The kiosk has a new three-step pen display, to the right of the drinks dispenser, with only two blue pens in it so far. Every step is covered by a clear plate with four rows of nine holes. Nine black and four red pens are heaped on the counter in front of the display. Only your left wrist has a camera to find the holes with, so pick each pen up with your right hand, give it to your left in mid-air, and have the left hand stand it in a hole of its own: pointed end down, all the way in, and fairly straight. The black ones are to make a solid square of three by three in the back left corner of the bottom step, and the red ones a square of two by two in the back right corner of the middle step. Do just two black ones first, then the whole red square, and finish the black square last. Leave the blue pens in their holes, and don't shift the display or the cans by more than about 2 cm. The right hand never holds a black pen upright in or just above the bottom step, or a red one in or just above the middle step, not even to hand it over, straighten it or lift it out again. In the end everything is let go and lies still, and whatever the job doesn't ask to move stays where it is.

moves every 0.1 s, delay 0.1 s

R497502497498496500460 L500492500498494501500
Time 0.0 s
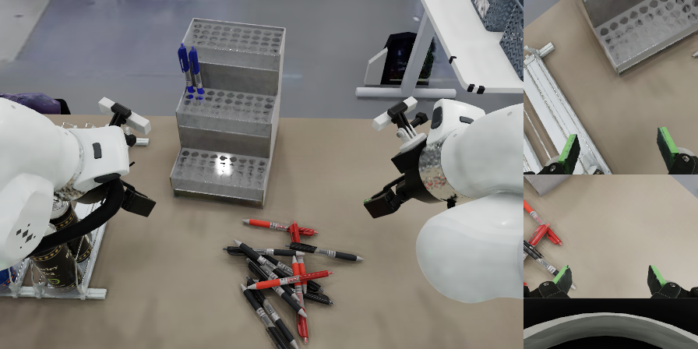C549 R560649371481586547578484561088e608539248 L452653370519588544585508448087e404541250

R494504495497492499460 L500485500495488502500
R485509489493483498460 L501468499490477504500
R480513484491476497460 L501458498487469504500
R473519479488469496464 L504453497485465504460
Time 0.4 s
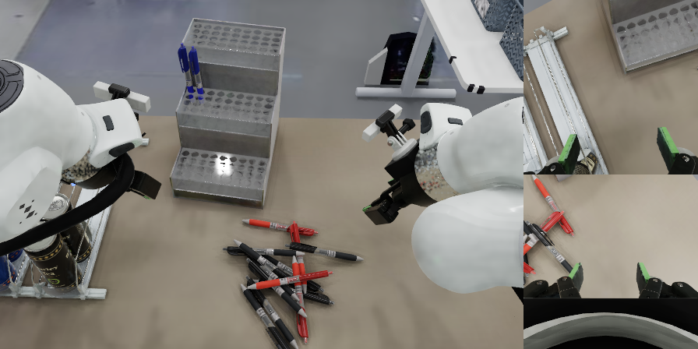C549 R556653367476590537564486576059e610539251 L452645370506592538596505471087e406541247

R471524477487464493474 L506457497483463502460
R471528479488466492485 L509462497483463499460
R474529483490470492495 L512464497483463496460
R486523489494482495500 L514467494484463493470
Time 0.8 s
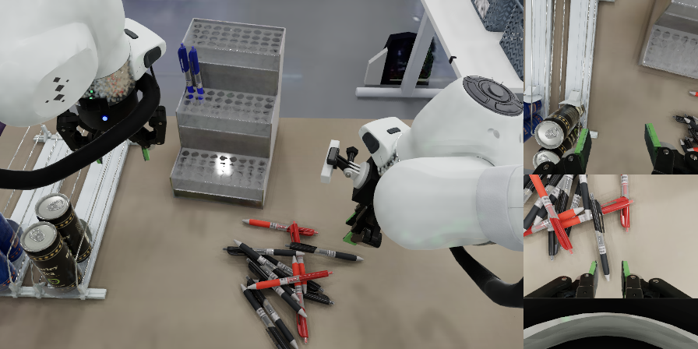C549 R545664356476597508517497598028e608540261 L455627368492599513596505526059e410541251

R493515496497492498500 L517469493485463492480
R499505499500497500500 L520473492487463490490
R499502499 L521476491489463488500
L522480491492463486500
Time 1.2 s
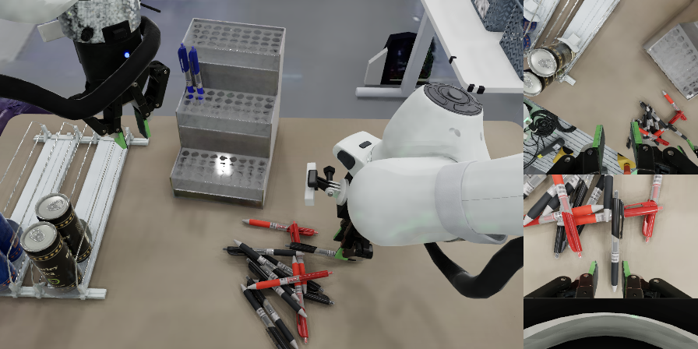C549 R542669354479598501505500600029e602541266 L462615364505599491567504574033e411542259

L524482490493463485500
L528486488496463484500
L529489487498463484500
L530493486501463484500
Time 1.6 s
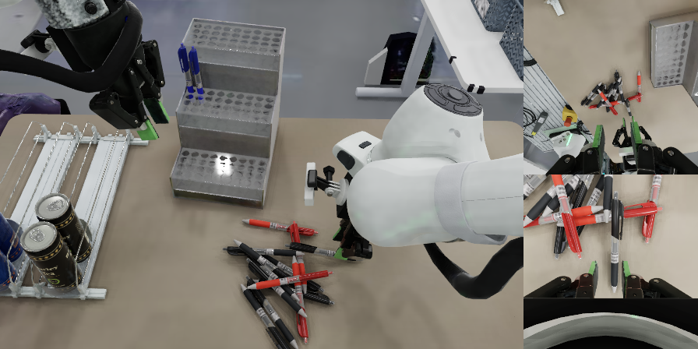C549 R542669354478598501505500600029e602541266 L474608361533594492517502599033e410541252

L532495486503463484500
L530498487505467486500
L526500489505473489500
L515500495503483493500
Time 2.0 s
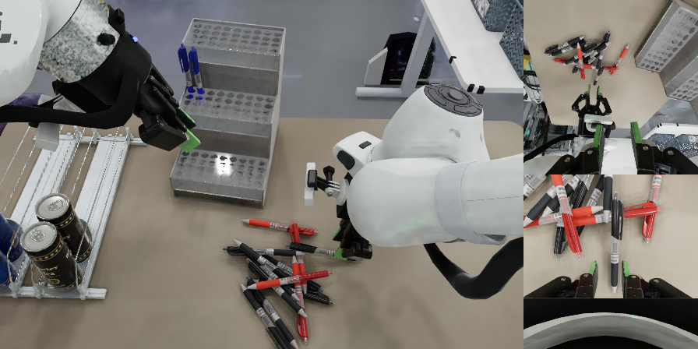C549 R542669354478598501505500600029e602541266 L486605356551584518466500594033e410543233

L508500498502492497500
hold
hold
hold
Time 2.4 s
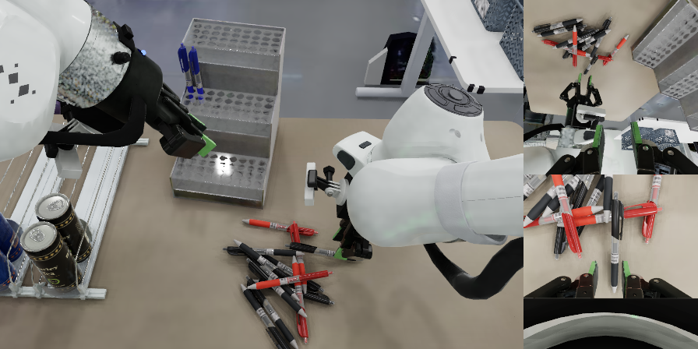C549 R542669354478598501505500600029e602541266 L490605355552581526455500589033e411544228

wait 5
R500501501
R500502502
R500504504500500499500
R499505506500500498500
R499504505
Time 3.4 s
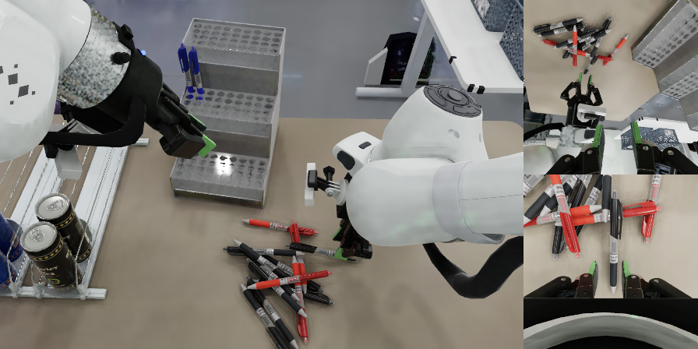C549 R542670355479598501505500600029e601541267 L490605355552581527455500589033e411544227

R499504503
R499506501
R499506502
R498506502
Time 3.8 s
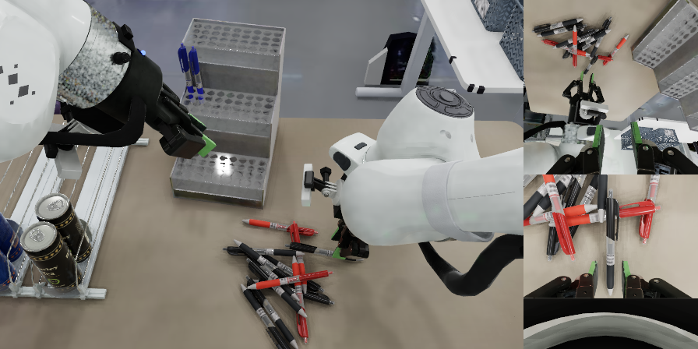C549 R542672356480598501505500600029e600542268 L490605355552581527455500589033e411544227

R498506501
R498506501
R498507501
R497507501
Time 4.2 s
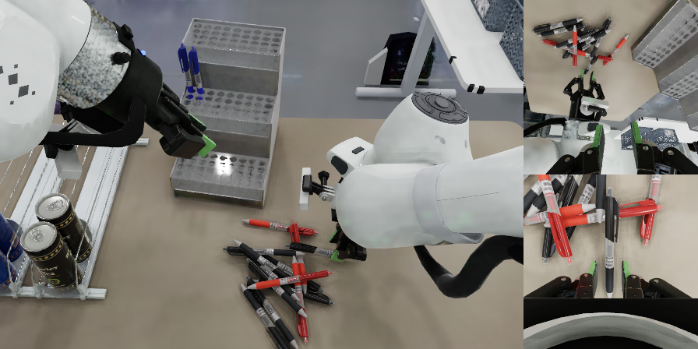C549 R542675356480598501505500600029e598542270 L490605355552581527455500589033e411544227

R497507500
R498507501
R498506501
R498505501
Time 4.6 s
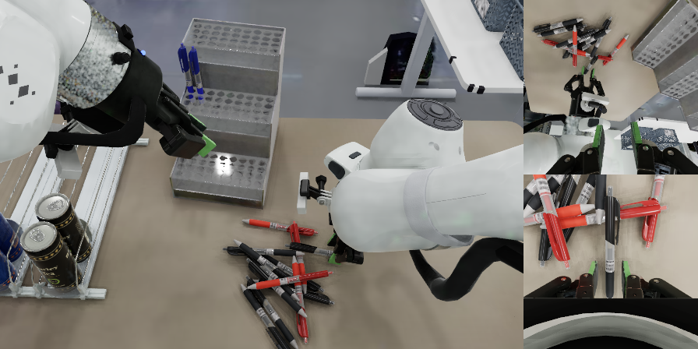C549 R541677356480598501505500600029e596543271 L490605355552581527455500589033e411544227

R498505501
R498504501
R499503501500501500472
R498501501500501500472
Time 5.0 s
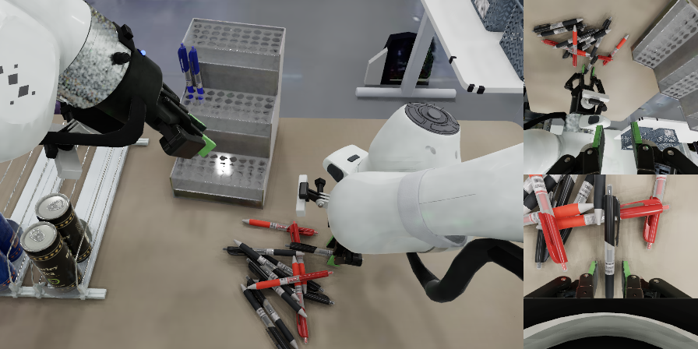C549 R541679356480598501505500600027e595543272 L490605355552581527455500589033e411544227

R499500500500500499475
R499500500500500499485
R500500500499500500490
R500501500499500500491
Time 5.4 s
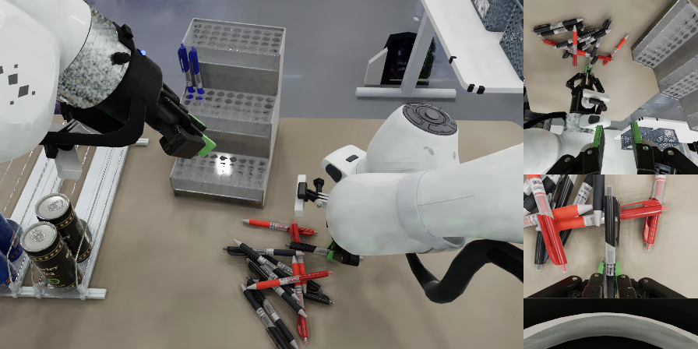C549 R540679356480598501506500600010e595543272 L490605355552581527455500589033e411544227

R500501500500500500491
hold
hold
hold
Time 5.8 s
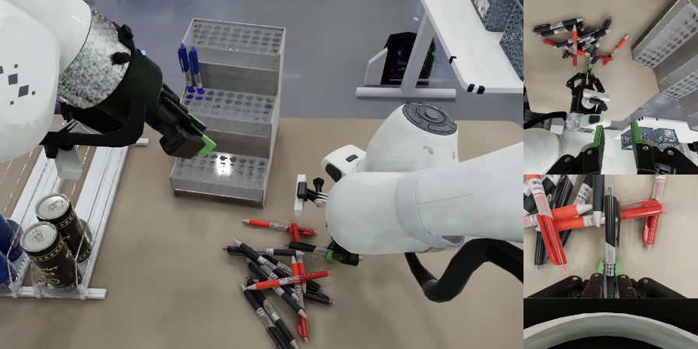C549 R540679356480598501506500600010e595543272 L490605355552581527455500589033e411544227

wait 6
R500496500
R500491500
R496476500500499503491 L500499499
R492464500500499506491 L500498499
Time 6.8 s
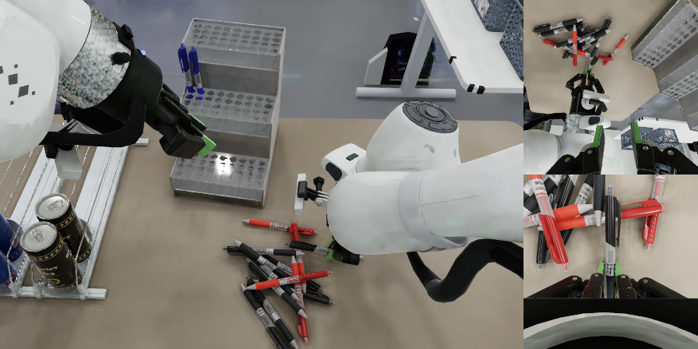C549 R540677356480598501506500600010e596543271 L490605355552581527455500589033e411544227

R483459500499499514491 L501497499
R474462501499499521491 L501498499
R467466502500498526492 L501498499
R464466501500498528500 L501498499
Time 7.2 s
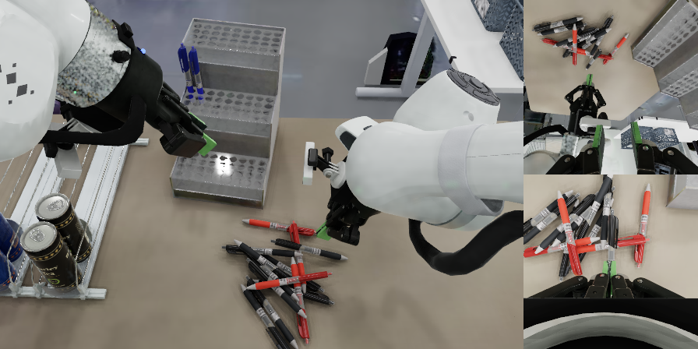C549 R532661356459591500504502600001e603541265 L490604354552581527455500589033e411544227

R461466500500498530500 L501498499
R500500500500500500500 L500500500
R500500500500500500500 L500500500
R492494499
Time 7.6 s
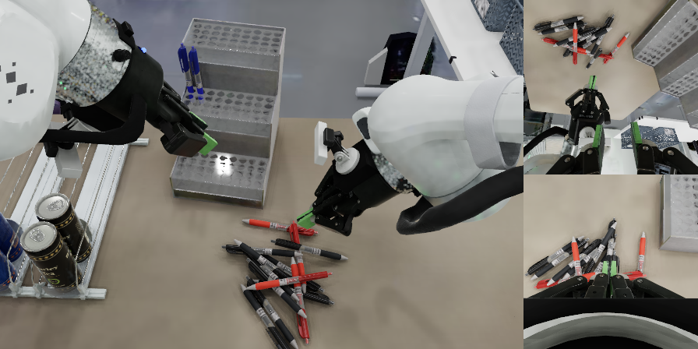C549 R525655356440580499503503600001e605540264 L490604354552581527455500589033e411544227

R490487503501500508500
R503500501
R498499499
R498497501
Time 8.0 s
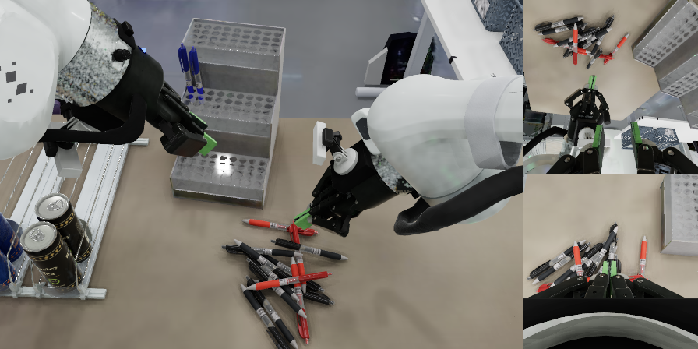C549 R523653356437577499503503600001e605540264 L490604354552581527455500589033e411544227

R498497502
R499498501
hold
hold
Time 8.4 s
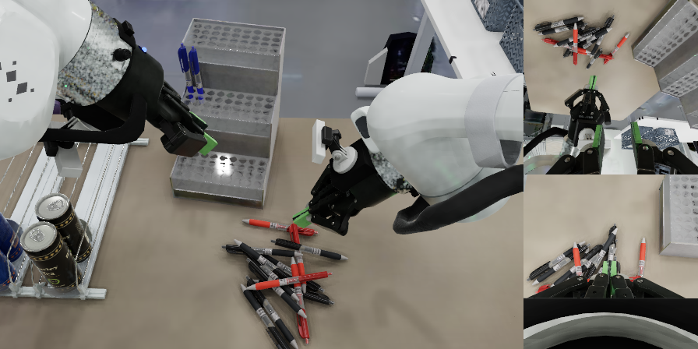C549 R523652356436577499503503600001e605540264 L490604354552581527455500589033e411544227

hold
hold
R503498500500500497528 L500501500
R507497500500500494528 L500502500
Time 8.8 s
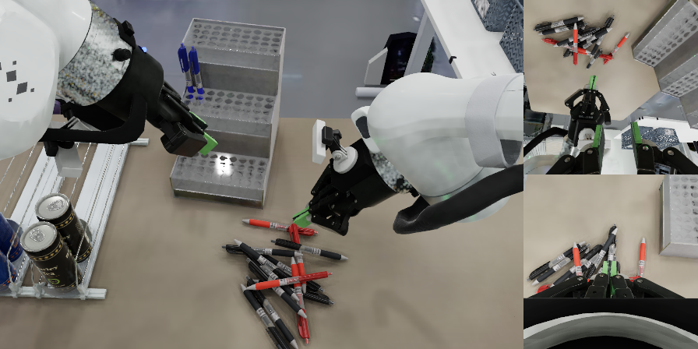C549 R523652356437577500503503600002e605540264 L490604354552581527455500589033e411544227

R516502501500501485525 L500502501
R523509501500501479515 L500502501
R526524501501501477506
R525535502501502479500
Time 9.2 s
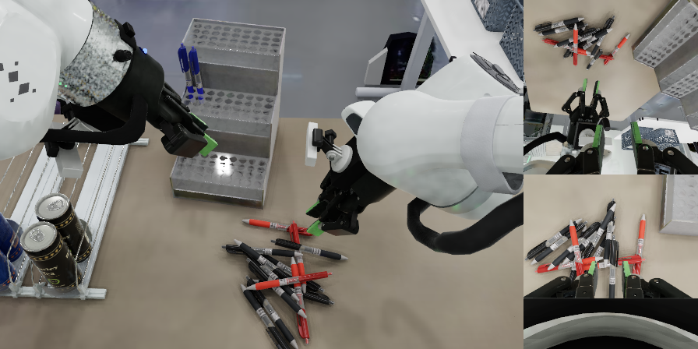C549 R530655356455589500504502600029e605540263 L490604354552582526455500589033e411544227

R517536503501502486500
R507527503501501493500
R503512502
R502506501
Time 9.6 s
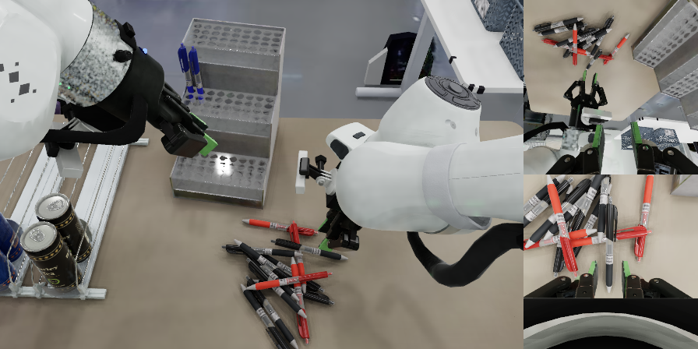C549 R536667357471596502506500600029e600541267 L490604354552582526455500589033e411544228

hold
hold
hold
hold
R500502500499500499500
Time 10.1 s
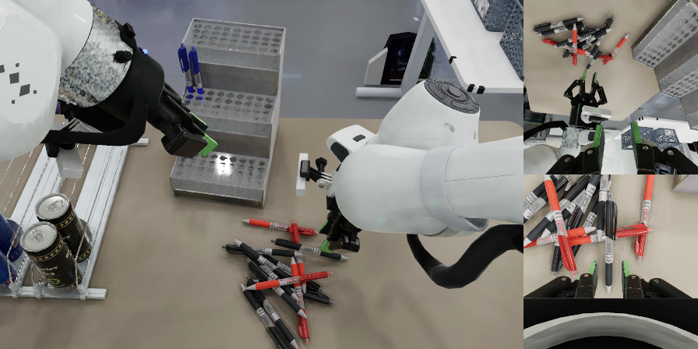C549 R536668357471596502506500600029e600541267 L490605354552581527455500589033e411544228

R500504500
R500506500499500498500
R500506500
R500505500500501498500
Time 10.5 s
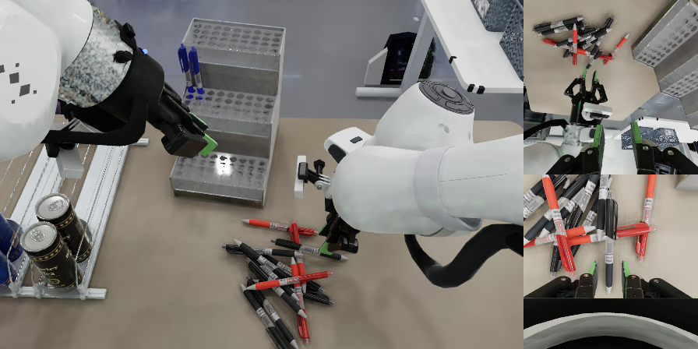C549 R536670357473596501505501600029e599542268 L490605354552581527455500589033e411544228

R499505501
R498506501
R498506501
R498506500
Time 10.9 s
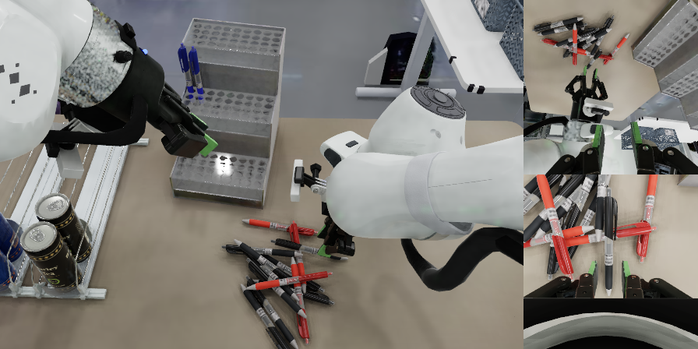C549 R536672357474597501506501600029e597542270 L490605354552581527455500589033e411544228

R498506500
R498506500
R498506500
R497506500
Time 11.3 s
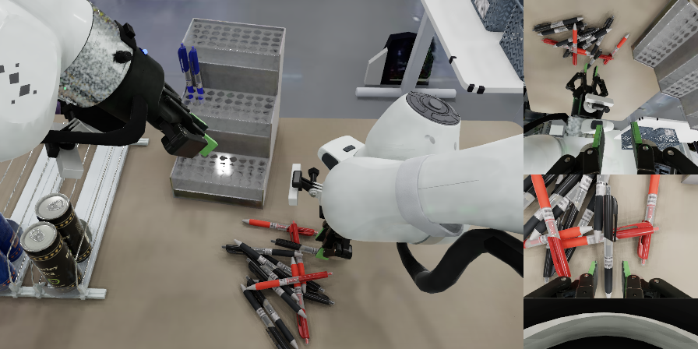C549 R535674357474597501506501600029e595543271 L490605354552581527455500589033e411544227

R497506500
R497506500
R498506500
R498505500
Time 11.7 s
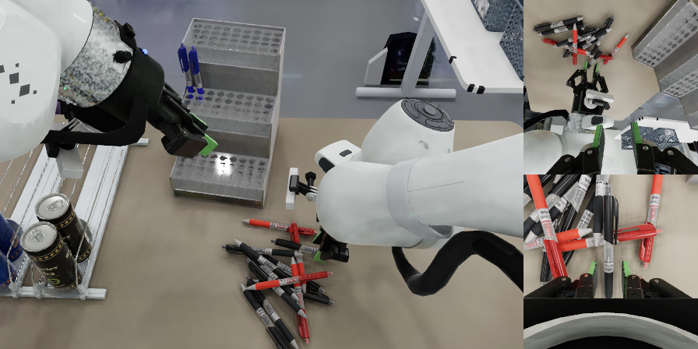C549 R534677357474597501506501600029e594544272 L490605354552581527455500589033e411544227

R498504500
R498503500
R499502500500500500472
R499501501500500500472
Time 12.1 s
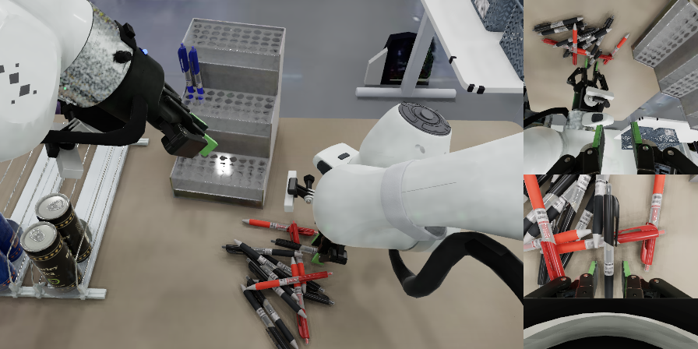C549 R534678357474597501506501600027e593544273 L490605354552581527455500589033e411544227

R499500500500500500475
R499500500500500500485
R500500499500500500490
R500500499500500500490
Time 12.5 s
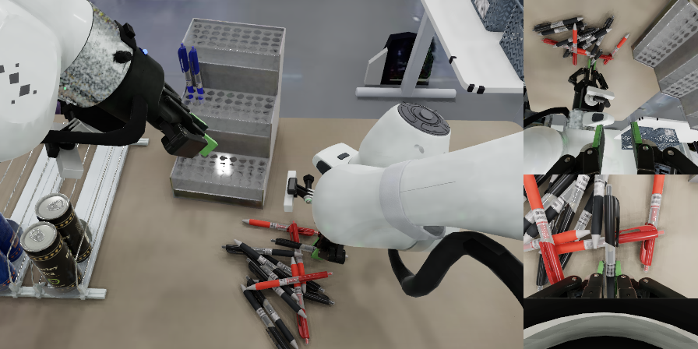C549 R534679357474597501506501600011e592544273 L490605354552581527455500589033e411544227

R500500499500500500490
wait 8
R500495501
R500491501
R496477500500499503490 L500499499
R493467500500499507490 L500498499
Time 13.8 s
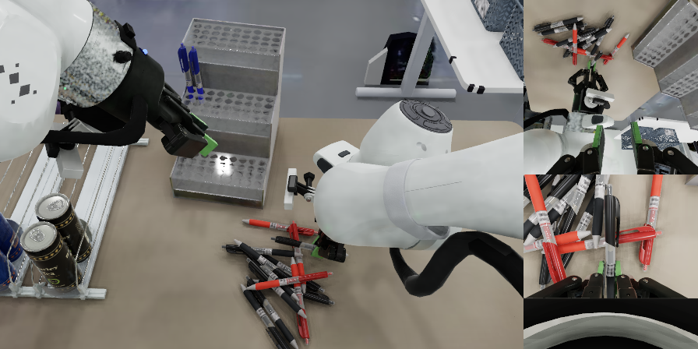C549 R533676357473596502506500600011e594543272 L490604354552581527455500589033e411544227

R484461500500499515490
R478463500499498521490 L500499500
R470465500499498526490 L500499500
R467464501500498528490 L500498500
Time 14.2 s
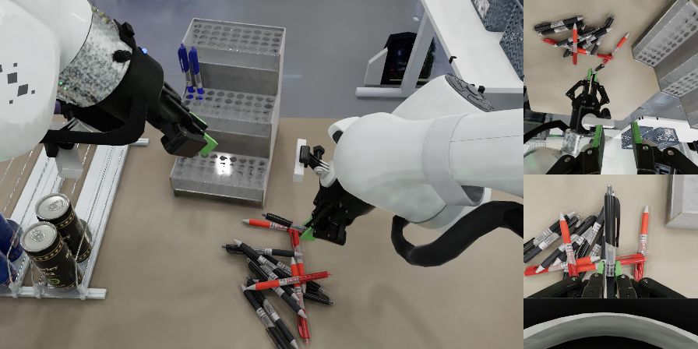C549 R525660357451587501505502600011e601541266 L490604354552581527455499589033e411544227

R465464501501498531490
R464465501501498532490
R461463503502498535490
R458464503502498537490
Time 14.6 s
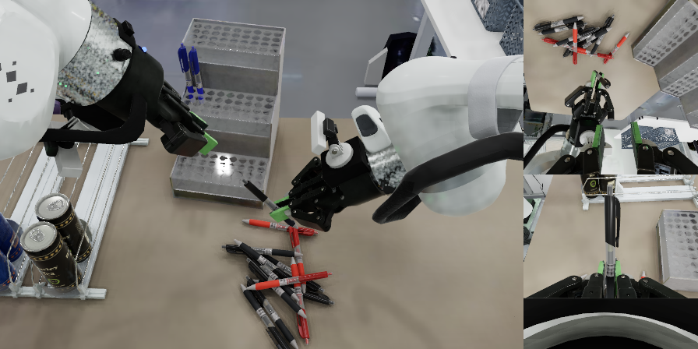C549 R510644356417556499501503600011e602541267 L490604354552581527455500589033e411544227

R460469503503499536490
R463473503503500534490
R474481503502500523490
R485490503501500514490
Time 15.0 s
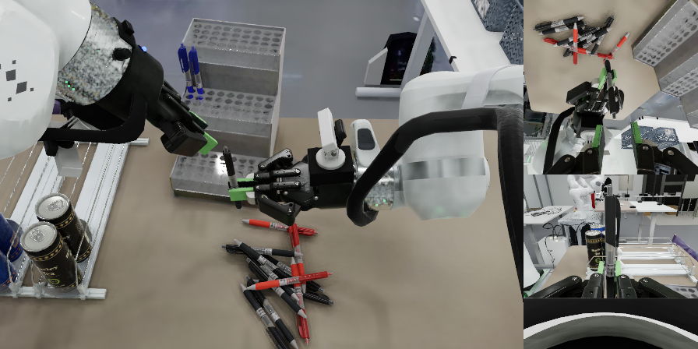C549 R494632356400510499499500600011e596544274 L490604354552581527455500589033e411544227

R494492502501500506490
R498496501
hold
hold
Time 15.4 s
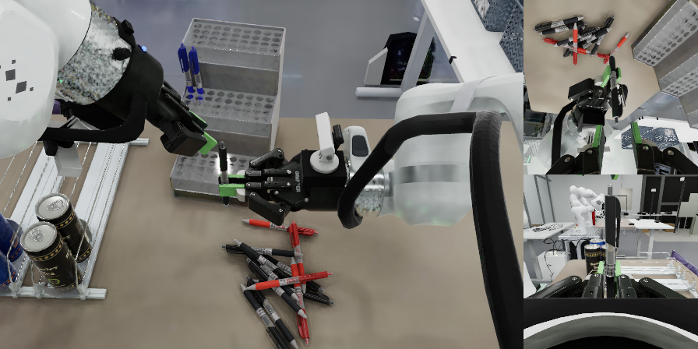C549 R492630357400501499499499600011e592545277 L490604354552581527455500589033e411544227

hold
hold
hold
hold
hold
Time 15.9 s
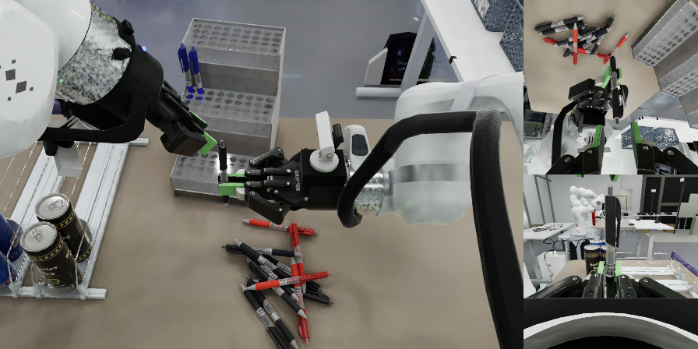C549 R491629357400501499499499600011e593545277 L490604354552581527455500589033e411544227

L503504501
L505508502
L508515506
L511519507
L511518506
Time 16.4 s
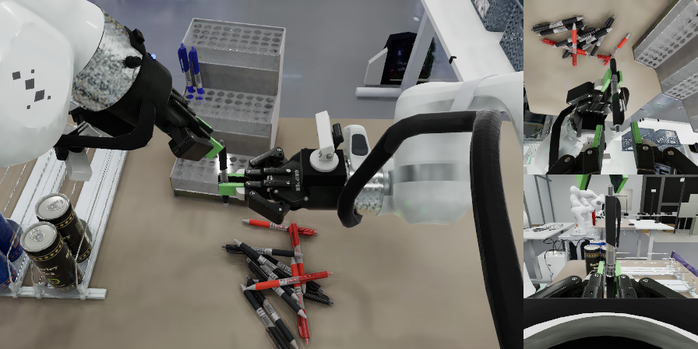C549 R491629357400501499499499600011e593545277 L492608355551582526455500589033e411544230

L509514505
L505507503501500499466
L503503501501500499466
R500499500 L501500500501500499469
